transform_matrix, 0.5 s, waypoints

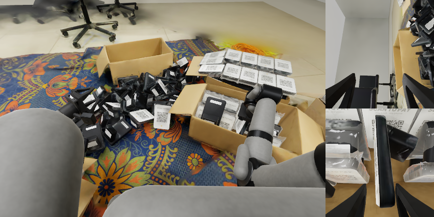R 545 -329 214, 35 -17 -92, -44 -90 1, 38. L 554 338 342, 81 -58 4, 3 -2 -100, 61. Base. Camera 64 61 779, 69 0 -72, 1 -100 2
right matrix: 0.830 -0.435 0.348 0.545 -0.399 -0.900 -0.173 -0.329 0.389 0.005 -0.921 0.214; gripper: 0.038
left matrix: -0.582 0.026 0.813 0.554 -0.813 -0.024 -0.582 0.338 0.004 -0.999 0.035 0.342; gripper: 0.061
base: 0.000 0.000 0.000

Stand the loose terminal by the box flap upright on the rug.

right matrix: 0.778 -0.445 0.442 0.545 -0.383 -0.895 -0.227 -0.338 0.497 0.007 -0.868 0.239; gripper: 0.043
left matrix: -0.583 0.024 0.812 0.554 -0.812 -0.023 -0.583 0.337 0.004 -0.999 0.033 0.342; gripper: 0.062
